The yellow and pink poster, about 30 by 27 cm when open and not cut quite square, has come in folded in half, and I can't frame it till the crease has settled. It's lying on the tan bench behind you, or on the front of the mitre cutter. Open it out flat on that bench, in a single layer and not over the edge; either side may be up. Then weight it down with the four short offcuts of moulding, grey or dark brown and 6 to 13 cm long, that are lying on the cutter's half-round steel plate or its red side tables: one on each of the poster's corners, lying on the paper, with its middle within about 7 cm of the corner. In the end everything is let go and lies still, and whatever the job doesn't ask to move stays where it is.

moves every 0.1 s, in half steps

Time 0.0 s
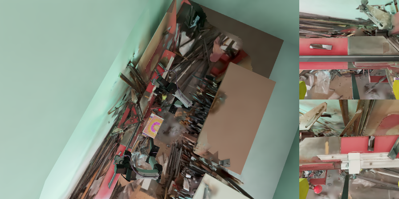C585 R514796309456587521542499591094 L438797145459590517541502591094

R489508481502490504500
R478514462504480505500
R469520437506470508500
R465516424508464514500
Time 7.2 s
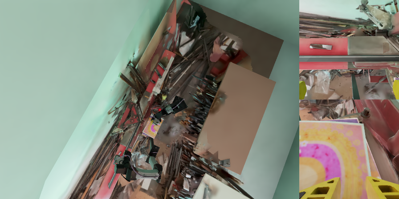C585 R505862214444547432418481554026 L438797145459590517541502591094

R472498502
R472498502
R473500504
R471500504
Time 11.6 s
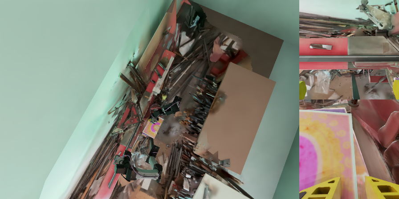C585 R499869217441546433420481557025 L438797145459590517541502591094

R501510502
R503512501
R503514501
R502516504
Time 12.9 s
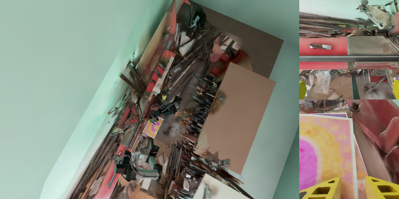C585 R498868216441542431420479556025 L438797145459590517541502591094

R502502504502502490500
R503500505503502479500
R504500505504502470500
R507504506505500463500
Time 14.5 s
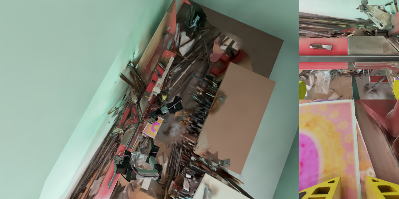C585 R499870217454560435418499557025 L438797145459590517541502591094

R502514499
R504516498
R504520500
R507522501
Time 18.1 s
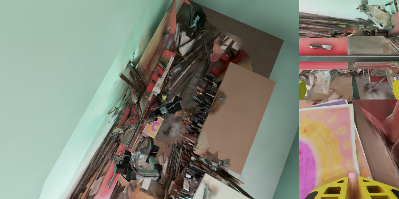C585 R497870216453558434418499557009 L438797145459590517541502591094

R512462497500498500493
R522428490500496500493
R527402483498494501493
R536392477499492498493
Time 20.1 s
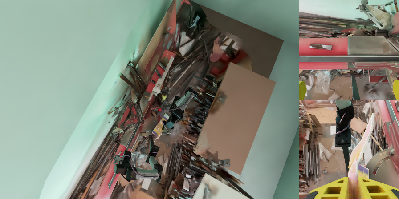C585 R531800201466560427409499541009 L438797145459590517541502591094

R495492494
R493482490495500503493
R492478486491498504493
R493476485491498504493
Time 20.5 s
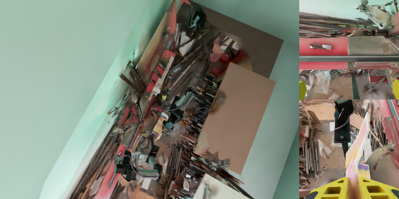C585 R531801201467562429409499542009 L438797145459590517541502591094

R493476490491498504493
R493478490492500506493
R497484493493498503493
R499492494
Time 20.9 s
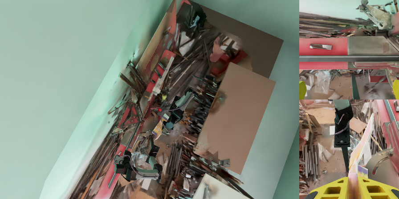C585 R530798200466559427409499542009 L438797145459590517541502591094

R499496498
hold
hold
hold
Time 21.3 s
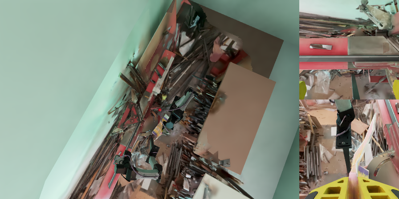C585 R531798200467558426409500541009 L438797145459590517541502591094

hold
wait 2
R503498497
R511492480503492501493
R526484455503480501493
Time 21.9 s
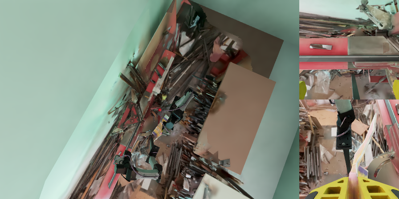C585 R531797198467558425408500540009 L438797145459590517541502591094

R544476427504468500493
R569474405504454500493
R593472387506444499493
R620474377506434499493
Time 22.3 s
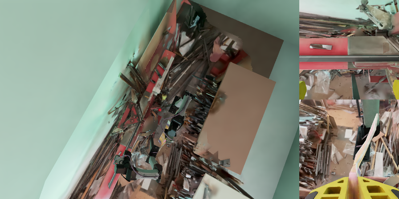C585 R540790181485557419402499517009 L438797145459590517541502591094

R647478369508428498493
R675488369509422500493
R705498375509416500493
R731512390509412500493
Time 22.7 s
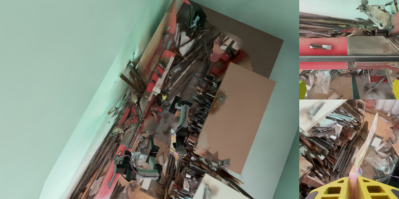C585 R569785156519557420403498476009 L438797145459590517541502591094

R752524411509412500493
R769536438509412500493
R778546467510412502493
R778556498510416502493
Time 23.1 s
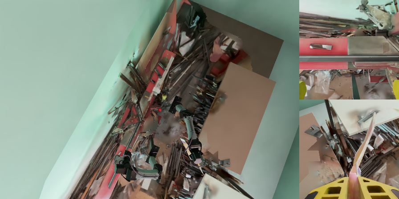C585 R613788142553557437425497434009 L438797145459590517541502591094

R767566525508420503493
R749574553510426502493
R723574569510432502493
R691570575508440503493
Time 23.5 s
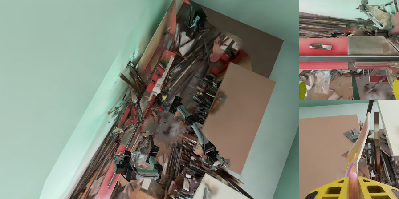C585 R655796147573557462456497410009 L438797145459590517541502591094

R656564576508450503493
R615556568508460503493
R573544553508474503493
R535532532509484505493
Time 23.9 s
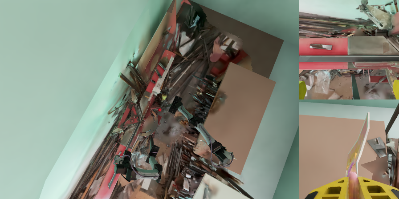C585 R674801156579557477474497404009 L438797145459590517541502591094

R514524520509492505493
R504526514509494505493
R503532516511496506493
R503534516511496506493
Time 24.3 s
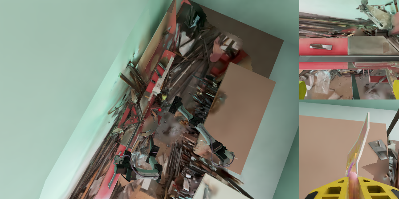C585 R675801156580556478475497403009 L438797145459590517541502591094

R502532514510496507493
R500522513509496505493
R500508509
R501506506
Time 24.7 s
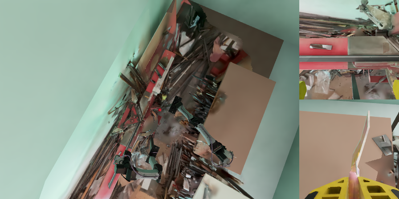C585 R674804157579559481476500403009 L438797145459590517541502591094

R502502504
hold
hold
R501504497
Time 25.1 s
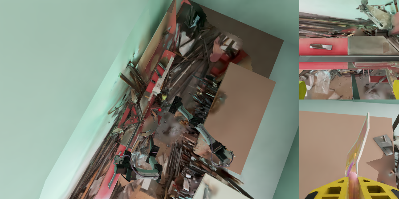C585 R674804158579559481477501403009 L438797145459590517541502591094

R501504497
hold
hold
R500494500
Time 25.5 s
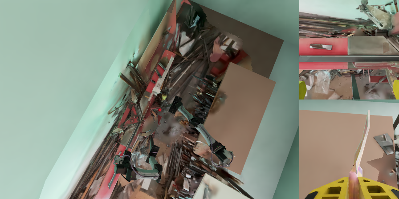C585 R674805157578559482477501403009 L438797145459590517541502591094

R500494500
hold
hold
hold
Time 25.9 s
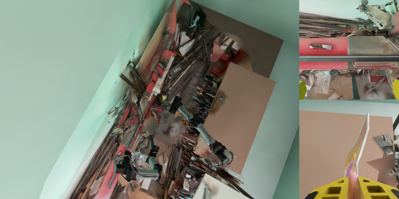C585 R674805157578559482477501403009 L438797145459590517541502591094

hold
R504520505492500502493
R511542510486500502493
R519560522474500505493
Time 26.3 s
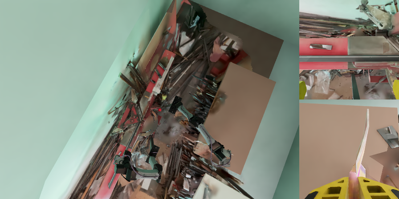C585 R674815160576564485477504403009 L438797145459590517541502591094

R531534525454500501493
R533498515447500496493
R535488510442502494493
R533492505438504493493
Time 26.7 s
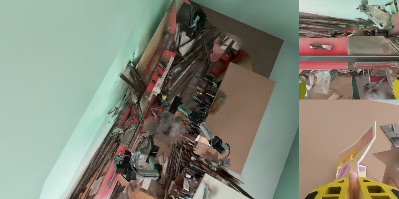C585 R678826167574564477480488403009 L438797145459590517541502591094

R524496504447506496493
R527506510448504497493
R528508507448504497493
R522512510450506497493
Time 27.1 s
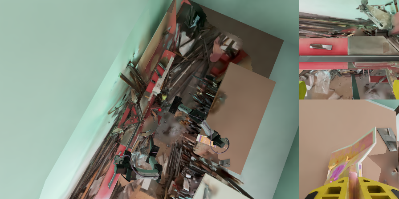C585 R682836172572561467483471406009 L438797145459590517541502591094

R524518513453506498493
R524520513454506497493
R521516512456506496493
R521522512460506494493
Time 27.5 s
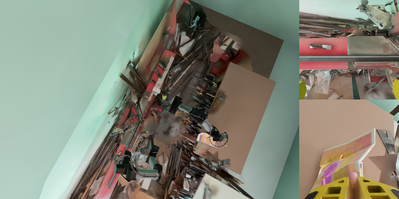C585 R685845177571558459485456412009 L438797145459590517541502591094

R521534512464506494493
R518542511469506494493
R518558516474508496493
R516568521479508498493
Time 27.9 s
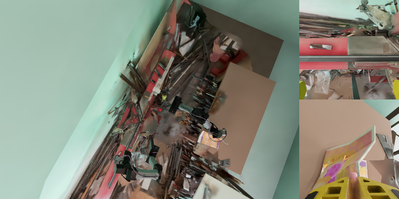C585 R689853182571552453485445418009 L438797145459590517541502591094

R514564522481508498493
R513566529486506498493
R508586536495506503493
R501600541502506508493
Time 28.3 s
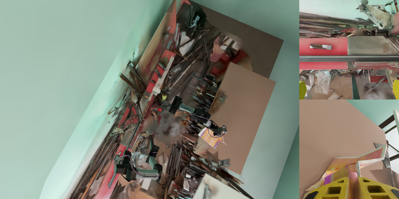C585 R695856186576541449482438423009 L438797145459590517541502591094

R488600532506508513493
R477602532510510517493
R471600533511512519493
R472604535514512522493
